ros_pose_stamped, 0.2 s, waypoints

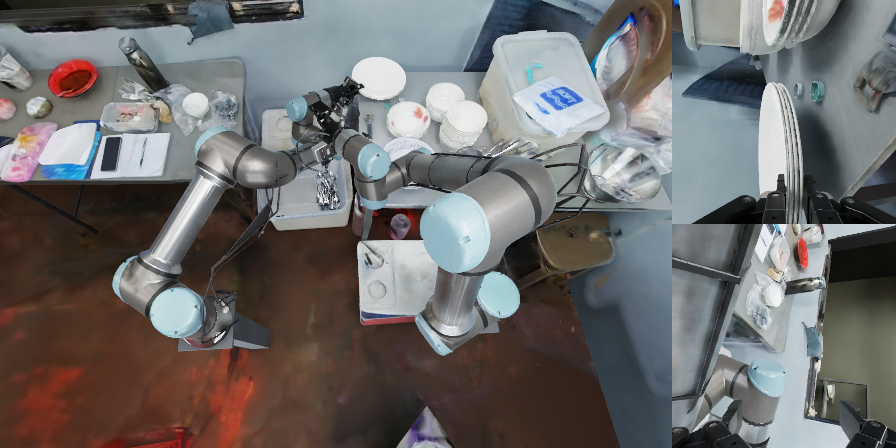R 532 38 261, 78 47 -40, 34 21 92, 87. L 835 -132 63, 55 -78 -30, -17 25 -95, 18. Camera -142 7 1076, 38 -1 -92, -6 -100 -1
right_pose: {position: {x: 0.5322, y: 0.0378, z: 0.2606}, orientation: {x: 0.412, y: 0.729, z: 0.476, w: 0.269}}
right_gripper: {position: 0.0871}
left_pose: {position: {x: 0.8347, y: -0.1316, z: 0.0627}, orientation: {x: -0.241, y: 0.769, z: -0.565, w: 0.178}}
left_gripper: {position: 0.0175}

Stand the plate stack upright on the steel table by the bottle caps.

right_pose: {position: {x: 0.5319, y: 0.0378, z: 0.2605}, orientation: {x: 0.411, y: 0.729, z: 0.476, w: 0.269}}
right_gripper: {position: 0.0872}
left_pose: {position: {x: 0.8358, y: -0.1328, z: 0.0550}, orientation: {x: -0.240, y: 0.768, z: -0.566, w: 0.178}}
left_gripper: {position: 0.0000}
